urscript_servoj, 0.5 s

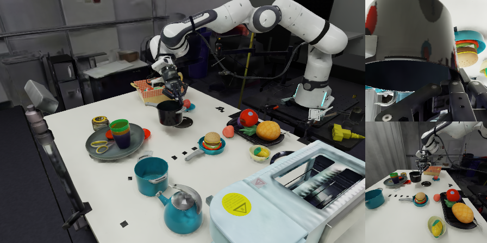R joints -43 61 14 -57 33 93 -121, 663 -252 146, 14 75 -65, -98 21 4, 5. Camera 1254 546 622, -52 -69 -50, -80 60 -1
servoj([-0.7527, 1.0630, 0.2378, -0.9881, 0.5810, 1.6282, -2.1049])
rq_move(239)

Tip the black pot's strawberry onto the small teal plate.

servoj([-0.7533, 1.2563, 0.2607, -0.7825, 0.5935, 1.6036, -2.1341])
rq_move(255)
